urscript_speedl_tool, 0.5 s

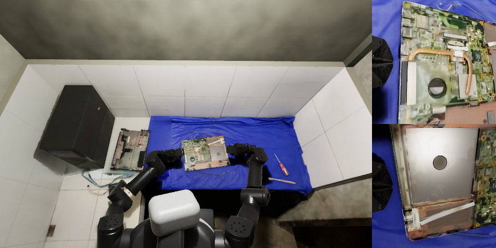R 323 1331 488, -31 88 35, -1 -37 93, 0. L -46 1331 434, 47 84 27, 18 21 -96, 0. Camera 1343, 0 88 47, 100 0 0

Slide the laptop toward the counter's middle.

speedl(in_tool([0.027, 0.000, 0.002, 0.00, 0.01, -0.01]), a=5) # right
rq_move(255) # right
speedl(in_tool([0.028, 0.002, 0.007, 0.00, 0.01, 0.00]), a=5) # left
rq_move(255) # left
